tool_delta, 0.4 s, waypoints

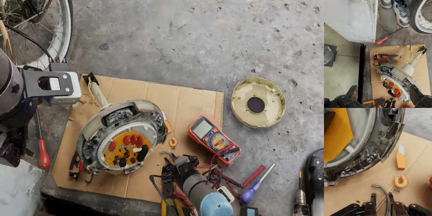R 31 1005 234, -36 71 60, 86 0 52, 22. L -221 502 174, -7 100 5, 23 -4 97, 88. Camera 1035, 0 92 39, 100 0 0

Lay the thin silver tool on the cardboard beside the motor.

R497499503500500500478 L500500500500500500499
